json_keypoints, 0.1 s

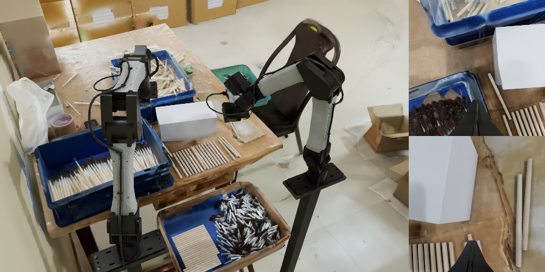R 366 -173 89, 51 19 -84, -6 -96 -26, 0. L 463 119 200, 41 -10 -90, -29 -96 -2, 0. Camera -587 363 981, 68 -31 -67, -42 -91 0
{"right": {"points": [305.3, -196.2, 190.2, 367.0, -163.6, 92.0, 365.7, -182.9, 86.9]}, "left": {"points": [413.6, 131.5, 308.3, 460.1, 109.4, 199.5, 466.0, 128.5, 200.0]}}

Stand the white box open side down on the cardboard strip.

{"right": {"points": [325.2, -199.0, 197.4, 403.3, -161.7, 113.6, 402.2, -180.5, 106.7]}, "left": {"points": [432.8, 114.1, 284.7, 479.2, 92.8, 175.7, 485.4, 111.8, 176.4]}}
